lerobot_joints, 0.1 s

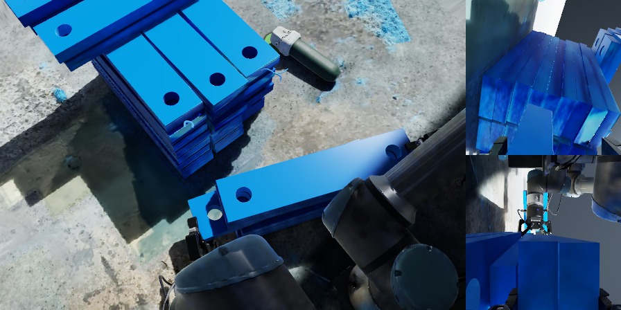R joints 1 -34 93 -56 -72 -91, 219 -598 180, 29 96 4, -2 -4 100, 69. L joints 0 -41 139 -97 22 -108, 379 -60 148, 92 -38 -1, 12 27 95, 88. Camera 121 13 1100, 34 -24 -91, -57 -82 0
{"right_j1.pos": 0.8, "right_j2.pos": -34.4, "right_j3.pos": 93.0, "right_j4.pos": -56.2, "right_j5.pos": -72.4, "right_j6.pos": -90.6, "right_grip.pos": 79, "left_j1.pos": -0.4, "left_j2.pos": -40.7, "left_j3.pos": 139.0, "left_j4.pos": -97.2, "left_j5.pos": 22.1, "left_j6.pos": -108.3, "left_grip.pos": 100}

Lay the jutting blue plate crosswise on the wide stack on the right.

{"right_j1.pos": 0.8, "right_j2.pos": -34.2, "right_j3.pos": 92.8, "right_j4.pos": -55.9, "right_j5.pos": -72.4, "right_j6.pos": -90.6, "right_grip.pos": 32, "left_j1.pos": -1.2, "left_j2.pos": -40.8, "left_j3.pos": 137.7, "left_j4.pos": -95.8, "left_j5.pos": 21.1, "left_j6.pos": -108.3, "left_grip.pos": 100}
